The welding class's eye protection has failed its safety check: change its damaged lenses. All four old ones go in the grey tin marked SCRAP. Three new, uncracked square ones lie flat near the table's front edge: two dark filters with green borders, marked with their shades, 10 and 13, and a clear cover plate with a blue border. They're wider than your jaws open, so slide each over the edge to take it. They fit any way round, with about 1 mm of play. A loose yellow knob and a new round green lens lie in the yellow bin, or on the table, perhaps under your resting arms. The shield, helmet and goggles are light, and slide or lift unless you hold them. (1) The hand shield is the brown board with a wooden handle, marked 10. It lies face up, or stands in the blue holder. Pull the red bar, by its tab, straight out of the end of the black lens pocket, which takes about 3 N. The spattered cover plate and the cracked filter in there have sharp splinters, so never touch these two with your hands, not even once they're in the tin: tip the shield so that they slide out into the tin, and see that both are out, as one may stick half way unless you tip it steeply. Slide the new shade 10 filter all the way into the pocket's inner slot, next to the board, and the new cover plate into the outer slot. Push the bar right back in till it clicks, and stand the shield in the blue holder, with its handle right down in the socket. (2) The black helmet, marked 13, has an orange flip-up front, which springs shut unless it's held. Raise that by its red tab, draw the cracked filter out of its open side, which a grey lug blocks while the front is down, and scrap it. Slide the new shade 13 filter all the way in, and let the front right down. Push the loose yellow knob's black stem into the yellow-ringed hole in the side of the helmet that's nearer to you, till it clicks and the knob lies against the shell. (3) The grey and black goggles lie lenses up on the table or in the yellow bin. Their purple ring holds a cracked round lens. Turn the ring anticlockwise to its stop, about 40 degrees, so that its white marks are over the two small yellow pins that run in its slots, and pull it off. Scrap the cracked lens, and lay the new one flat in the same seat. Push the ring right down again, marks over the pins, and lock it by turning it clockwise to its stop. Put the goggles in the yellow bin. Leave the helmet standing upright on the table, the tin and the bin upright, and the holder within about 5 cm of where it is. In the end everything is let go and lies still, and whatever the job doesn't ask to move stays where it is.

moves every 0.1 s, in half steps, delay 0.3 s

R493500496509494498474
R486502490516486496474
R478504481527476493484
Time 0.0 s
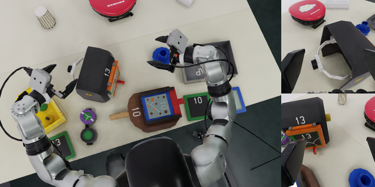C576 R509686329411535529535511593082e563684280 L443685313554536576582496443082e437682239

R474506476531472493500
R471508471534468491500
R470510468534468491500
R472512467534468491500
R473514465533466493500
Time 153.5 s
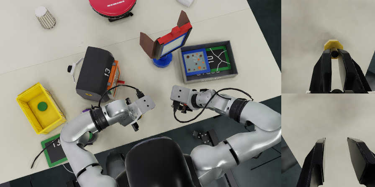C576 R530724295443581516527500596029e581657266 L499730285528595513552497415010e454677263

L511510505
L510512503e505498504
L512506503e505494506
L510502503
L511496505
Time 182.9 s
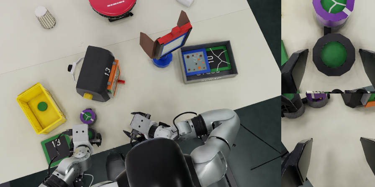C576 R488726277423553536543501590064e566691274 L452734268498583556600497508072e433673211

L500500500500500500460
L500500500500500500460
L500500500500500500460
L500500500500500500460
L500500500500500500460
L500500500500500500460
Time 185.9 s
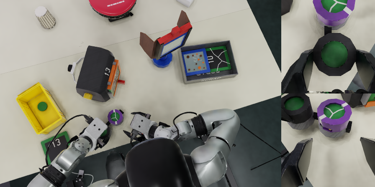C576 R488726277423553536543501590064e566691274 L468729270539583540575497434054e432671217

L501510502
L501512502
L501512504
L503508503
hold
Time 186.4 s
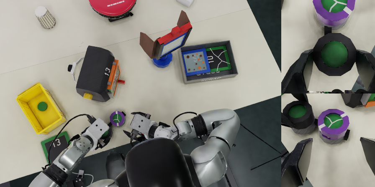C576 R488726277423553536543501590064e566691274 L468733270540583538572497431054e432673218

hold
hold
R491506503
R483512508
R475520515
R470522518
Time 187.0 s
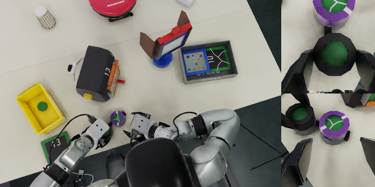C576 R488726277423553536543501590064e565691274 L468734270540583538572497431054e432674218

R468522518
R472520519
R476514518
R484506512
R486504511
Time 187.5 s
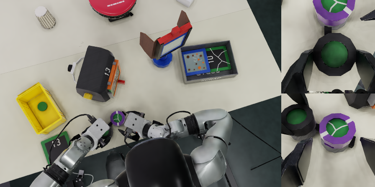C576 R483730279423554535543502590064e560694274 L468734270541583538572497431054e432675218

R485504510
R482506511
R482504511
R482504511
R485502510
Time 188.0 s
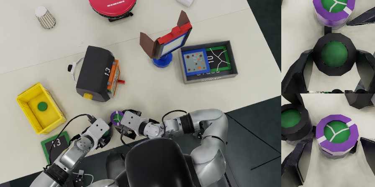C576 R480733280424554536543501590064e557695274 L468734270541583538572497431054e432675218

R490500507
R492496506
R494494505
R495494503
R493494502
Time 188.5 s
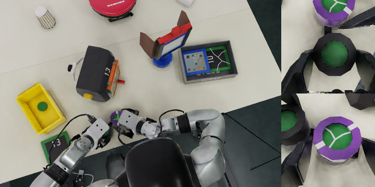C576 R478735282424555536544501590064e555696275 L468734270541583538572497431054e432675218

R495494503
R497496503
hold
hold
hold
hold
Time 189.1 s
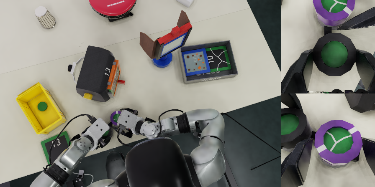C576 R477734282424554536543501590064e555696275 L468734270541583538572497431054e432675218

R500500500500500500460
R500500500500500500460
R500500500500500500460
R500500500500500500460
R500500500500500500460
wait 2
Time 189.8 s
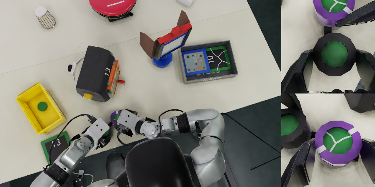C576 R477734282424554536543501590054e555696275 L468734270541583538572497431054e432675218

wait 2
R500500500498490499490
R500500500500480500490
R499500498500468500490
R499500496500462500490
R502502494498458499490
R502502494498458499490
R501502496498458499490
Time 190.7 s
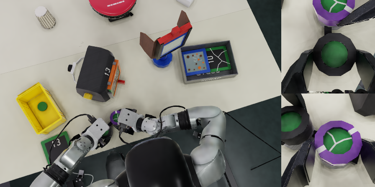C576 R477734282420553526531501595054e556694277 L468734270540583539572497431054e432675218

R501502496500458500490
R501500496500458500490
R501500496500458500490
R503500497498458499490
R501500498498458501490
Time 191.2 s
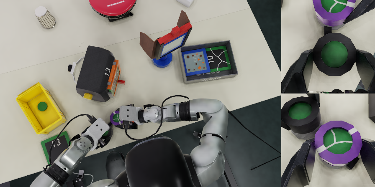C576 R477734281416554500500501600054e556688281 L468734270540583539572497431054e432675218

R501500498498472501490
R502500501500488500490
hold
hold
hold
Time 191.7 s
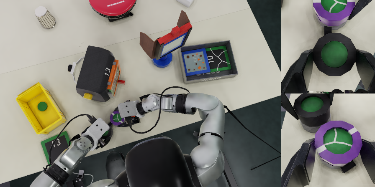C576 R477734281418553477473501596054e552686283 L468734270540583539572497431054e432675218

R500494500
R500490500
R500484500
R499480502
R498472501
R496466501
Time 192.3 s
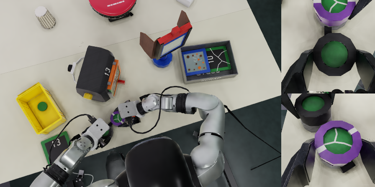C576 R478734281419554476472501596054e553685283 L468734270541583538572497431054e432675218

R496460501 L496502499
R499462504
R498474506
R498486506
R498494506
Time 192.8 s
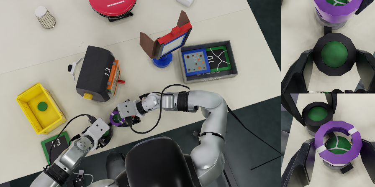C576 R478728280419554475471501596054e554683284 L468734270541583538572497431054e432675218

R498494506
R500496508
R500496508
R500496508
R500498506
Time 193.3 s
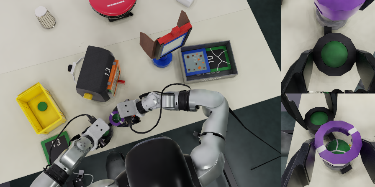C576 R477726280419554475471502596054e554681285 L468734270541583539572497431054e432675218

hold
hold
hold
hold
hold
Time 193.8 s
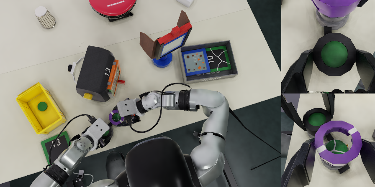C576 R477725281419553476472501596054e555681285 L468734270541583539572497431054e432675218

R519494520498498501490 L500500500500500500517
R540486541497498503490 L500500500500500500517
R537486536 L500500500500500500515
R541492531498496506490
R552498530499496504490
R563502541
R557524532 L500496500
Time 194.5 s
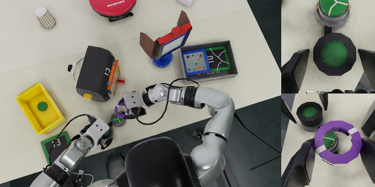C576 R483724287418552476473502596054e558679284 L468734270541583539572497431070e432674218

R551548523502498499490 L500490500
R542548514 L502488501
R525548507 L504470501
R513552500503498497490 L501454502
R506550495 L486448519502488501476
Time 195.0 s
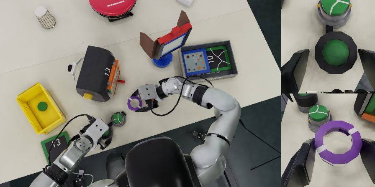C576 R495728294417551476473502596054e563680282 L468733270540583538572497431070e432673218

R507542496 L474452530502476499476
R506530495 L458458542503464497486
R506522495 L442462548503456497500
R506514495 L435464552506452495500
R505510491 L431466549506452495500
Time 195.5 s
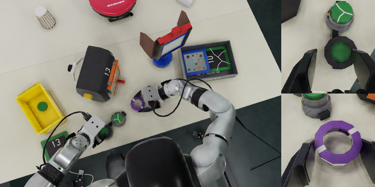C576 R496736295418552477474501596054e561685280 L464725273536583542577498437047e431668218

R503508490499496498517 L428466546506452495500
R503508490498496499517 L427466541505452497500
R503508490498496499515 L425470534503450497500
R502506492 L423472529503450497500
R502498494 L424474524504450495500
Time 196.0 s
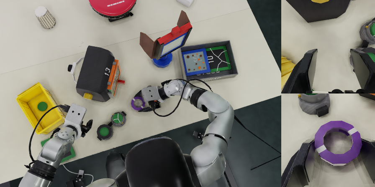C576 R497738295418552478474500596061e560686280 L451719282521582554594498466047e431666220

R501490496 L423476519503450497500
R501470498 L425480515503452497500
R499454502 L426484511501452496500
R477442493498502493481 L429490508501452496500
R455438483496500486481 L433496507502452494500e501528517
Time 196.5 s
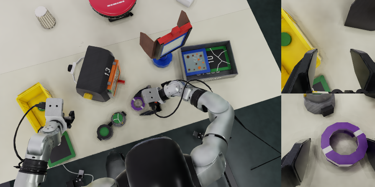C576 R497738294418552475472501596069e560685280 L434715287501582558600498501047e431666221

R461458482495500488488 L455500503501468496500e502528513
R463478470497502482500e486486511 L463500504501472496500
R460486467501506482500e480490511 L465500500500476500500
R451478467506504481500 L468506501499476498500
R458480471505504483500 L474502503501478498500
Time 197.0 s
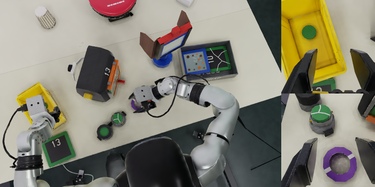C576 R492728291423559474471504596051e560677284 L420716288484582554594497533047e431671224

R477490481501502488500 L486498506501486498500e504524514
R480492484503504490500 L486502504501486498500e506528514
R481492488505504491500 L484502504501486498500
R477490485507502492500 L476502497500484500500
R481490488505502491500 L484502499500488500500
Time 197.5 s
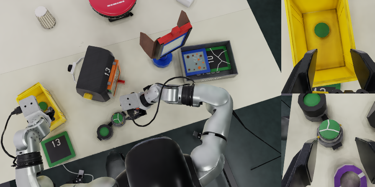C576 R485725286431568477472504596051e555675286 L416718287478584550589496546047e432673226

R483490489504504493500 L489500503500490500500
R484490489504504493500 L490500505502490501500e506522514
R484492489504504493500 L490500505502490499500e508524515
R484492491504502495500 L489500503502490499500
R488492497 L485494500499492502500
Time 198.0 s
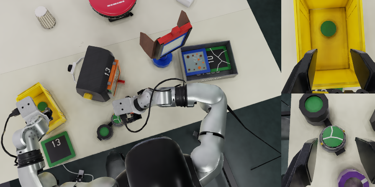C576 R481724283436574481474502597051e551674288 L412720286474585545584498554047e433677228

R492492500 L496494505
R494492500 L500492506
R494492500 L502494507
R494492500 L502492507
R493492502 L502492507
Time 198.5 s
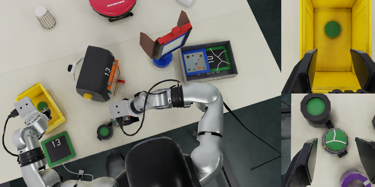C576 R480724281439577483475502597051e548673288 L410722286471586543581498558047e434680230

R496494501 L502494507
R498496501 L503496505
L501498502
hold
hold
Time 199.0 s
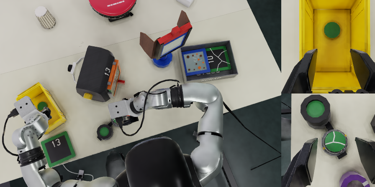C576 R479723281438577483475501597051e547673288 L410721286472585544581497558047e434680230

hold
R500508500 L496508505
R498516499502500499500 L493518510501500498500
R498528501 L485534516
R501538502 L478548519
R503540505 L475554520
R501536502 L475552515
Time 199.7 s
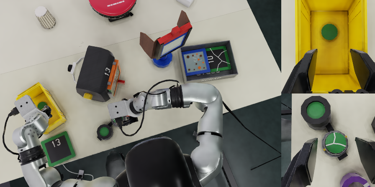C576 R479724281438576483475501597051e547674288 L410722288473585545582495558047e434680231

R501530502 L478544510
R502520501 L484530504
R504512501 L487524502
R502508499 L488520505
R502506499 L490520507
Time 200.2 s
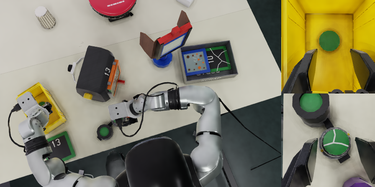C576 R479730281438577484476500597051e546677287 L407732293474585545581495558047e436681238

R502506499 L488518505
R503506497 L488518505
R502506499 L491518503
L491518503
L491512502
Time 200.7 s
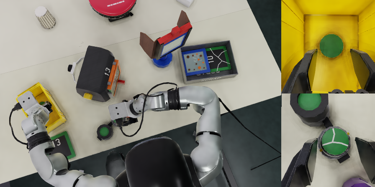C576 R479731281438577485476500597051e546678287 L406736295473585545581495558047e438682241

L492506500
L494504498
L496502499
hold
hold
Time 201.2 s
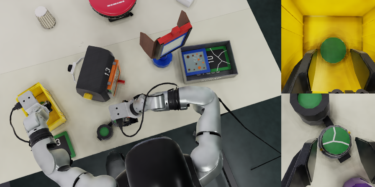C576 R479732281438577484476500597051e546678287 L405738295473585544581495559047e439682244

hold
hold
hold
hold
L500502500
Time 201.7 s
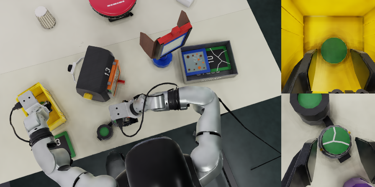C576 R479732281438577484476500597051e546678287 L404738295472585544581496558047e439682244

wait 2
R501500498500500500460 L501500502502500499460
R500500500500500500460 L501500502502500499460
R500500500500500500463 L502502501500500500465
R500500500500500500465 L500502500500498500465
R500498500500500500465 L501502498500498500465
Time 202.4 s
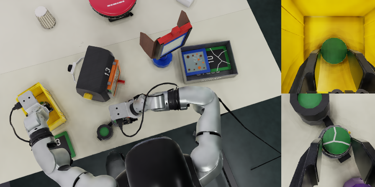C576 R479732281438577484476500597036e546678287 L404738296472585545581496558036e439682245

R500498500500500500465
hold
hold
hold
hold
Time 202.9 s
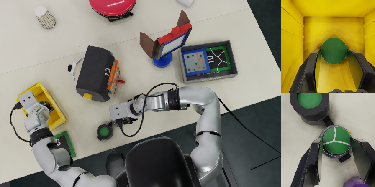C576 R479732281438577484476500597036e546678287 L404738296472585544581496558036e439682244

R500492500 L504486493
R500484500 L508474486
R500468500 L516456482
R501456502 L521442485
R522454509496508505490 L523434486
R544456515493514508490 L525434485
R563464521495518511490 L522440488
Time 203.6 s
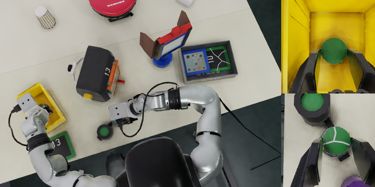C576 R479729281439577484475500597036e548676287 L405735292471586543580498559036e437682239

R566470515496516513490 L520446489
R568476516499518512490 L515452490
R565478526500520513490 L518452497504510501490
R561480535505522512490 L519448506508516502490
R552484536505520512490 L521452508507518504490
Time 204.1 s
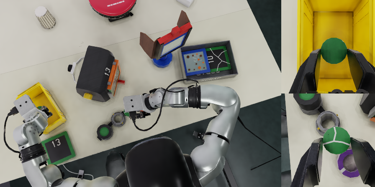C576 R492721286433574491487500599036e561671285 L409723288471585543581497559036e434680232

R544488548505524510490 L528452512507522506490e499496498
R540492562503530509490 L535452516506530508490e498494501
R533496558502528507490 L529460515506526508490
R542498556498530506490 L532468512504528507490
R551496555494532505490 L538474507504530507490
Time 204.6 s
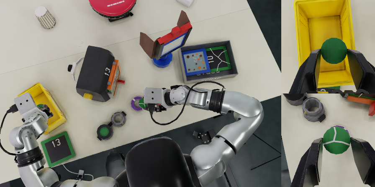C576 R504718294428569505505498600036e574667277 L414714289475583549588498548036e433678230

R550496550495530503490 L534476506502528507490
R554488543494528500490 L535486502500526506490
R563482540494528498490 L538496497498526506490e496484486
R575480541495532496490 L543500496498528506490e494482484
R574480540495532496490 L548508491496528505490
